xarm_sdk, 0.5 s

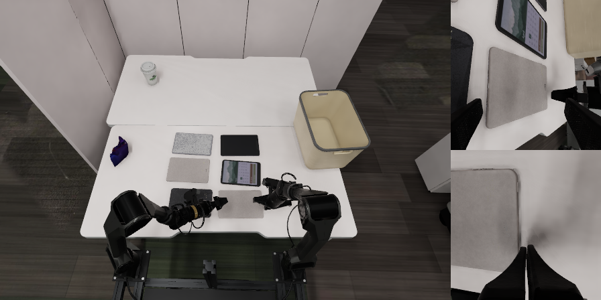R 240 -237 26, 4 18 -98, -2 -98 -18, 0. L 230 -18 79, 48 -68 -55, 1 -62 78, 95. Camera -152 -34 1096, 54 -1 -84, 1 -100 2
right.set_servo_cartesian([240.0, -236.9, 26.0, -169.8, -1.8, -1.7])
right.set_gripper_position(0)
left.set_servo_cartesian([229.7, -17.8, 78.8, 125.3, -17.0, 23.1])
left.set_gripper_position(811)

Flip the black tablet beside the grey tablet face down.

right.set_servo_cartesian([279.0, -227.8, 65.9, -168.8, -1.9, 0.2])
right.set_gripper_position(192)
left.set_servo_cartesian([274.5, -14.2, 86.7, 123.5, -29.4, 12.4])
left.set_gripper_position(612)
